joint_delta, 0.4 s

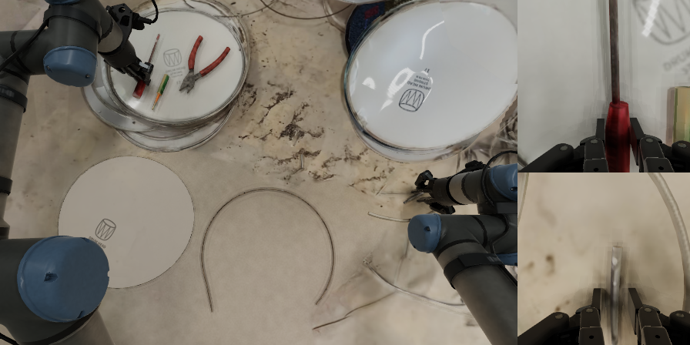R joints -90 -111 -114 -45 90 61, 529 -529 15, 0 0 -100, -88 -48 0, 26. L joints -86 -146 -38 -87 90 18, 846 321 113, 0 0 -100, -26 -97 0, 23. Camera 459 -41 794, 17 1 -99, 2 -100 -1

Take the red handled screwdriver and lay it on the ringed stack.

R500495498507500500501 L500500500500500500477
